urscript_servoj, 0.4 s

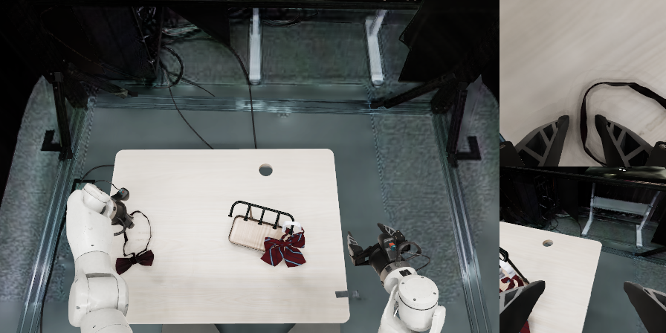R joints -114 -82 124 -135 -10 49 55, 358 -303 274, 80 21 -57, 27 -96 2, 82. L joints 48 -60 -74 -28 30 26 -62, 480 418 18, 15 -15 -98, -60 -80 3, 28. Camera 80 -2 1312, 41 0 -91, 0 -100 0
servoj([-1.9901, -1.4332, 2.1698, -2.3499, -0.1738, 0.8554, 0.9520]) # right
rq_move(0) # right
servoj([0.8403, -1.0390, -1.2899, -0.4874, 0.5275, 0.4459, -1.0880]) # left
rq_move(169) # left

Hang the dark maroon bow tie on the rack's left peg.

servoj([0.8426, -1.0429, -1.2904, -0.4854, 0.5268, 0.4435, -1.0810]) # left
rq_move(255) # left
